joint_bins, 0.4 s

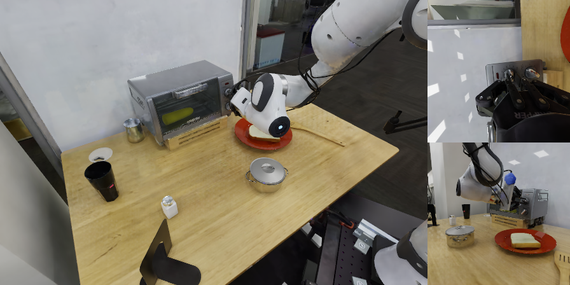R joints -16 24 -4 -118 -155 136 78, 682 -311 177, 77 -61 -19, -12 15 -98, 22. Camera 324 431 615, 39 -65 -65, -86 -51 0

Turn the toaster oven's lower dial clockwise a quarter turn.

127 129 129 128 127 125 129 98
